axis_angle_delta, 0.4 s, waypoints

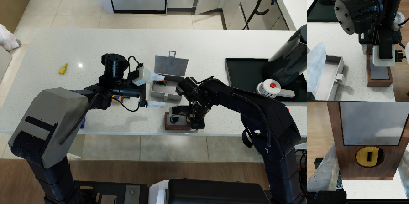R 310 -68 27, -1 0 -100, 100 4 -1, 62. L 352 60 192, 3 -98 -21, -100 -3 -1, 91. Camera 72 74 691, 43 2 -90, 4 -100 0

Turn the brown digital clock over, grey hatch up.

right position: 0.0 0.0 0.0; rotation: 0.58 0.17 0.80 0.6; gripper: 2.8
left position: 0.1 -0.1 -0.1; rotation: 0.09 0.89 -0.44 0.1; gripper: 9.1
